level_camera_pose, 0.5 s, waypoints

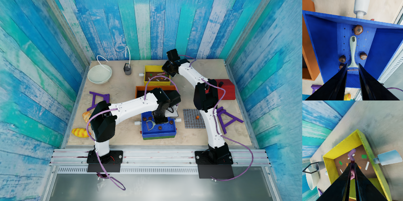R 90 769 688, -26 80 54, 76 52 -40, 8. L 29 739 293, 1 100 1, 21 0 -98, 25. Camera 852, -2 87 49, 100 2 0
R522692422474580554576552460008 L507685323501600501521500402025

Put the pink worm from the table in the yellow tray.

R519699424472578556574554461007 L507685323501600501521500402024
